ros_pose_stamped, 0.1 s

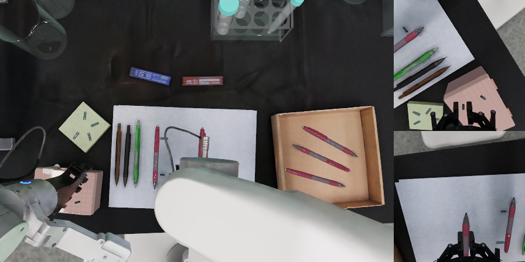R 406 -41 61, 0 0 -100, 14 99 0, 9. L 400 190 66, 1 0 -100, -78 62 -1, 13. Camera 463 -31 594, 4 -2 -100, -7 -100 2
right_pose: {position: {x: 0.4065, y: -0.0411, z: 0.0608}, orientation: {x: -0.071, y: -0.997, z: -0.001, w: 0.001}}
right_gripper: {position: 0.0089}
left_pose: {position: {x: 0.3996, y: 0.1896, z: 0.0658}, orientation: {x: -0.435, y: 0.900, z: -0.002, w: 0.002}}
left_gripper: {position: 0.0132}

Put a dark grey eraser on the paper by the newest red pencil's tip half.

right_pose: {position: {x: 0.4139, y: -0.0050, z: 0.0546}, orientation: {x: -0.061, y: -0.998, z: -0.002, w: -0.001}}
right_gripper: {position: 0.0000}
left_pose: {position: {x: 0.3995, y: 0.1897, z: 0.0658}, orientation: {x: -0.435, y: 0.901, z: -0.003, w: 0.003}}
left_gripper: {position: 0.0131}
